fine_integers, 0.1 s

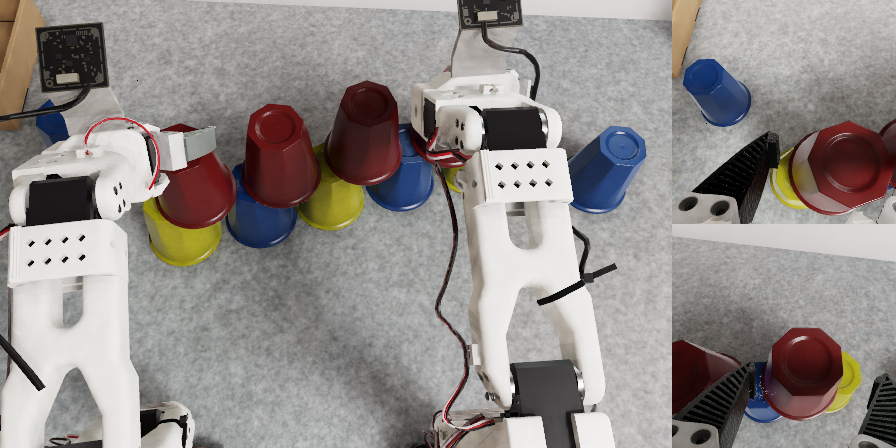R 287 -104 162, 69 6 -72, 8 -100 0, 63. L 241 140 157, 69 9 -72, 14 -99 0, 65. Camera -7 -4 559, 41 -1 -91, 1 -100 2
28670,-10368,16157,-28805,-1166,-11691,6313,24116,14009,15713,-28601,-2010,-11609,6538

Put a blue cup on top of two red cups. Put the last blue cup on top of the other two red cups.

26095,-13139,16608,-28831,-123,-12346,7280,25725,17406,16427,-28214,-3391,-11259,7337
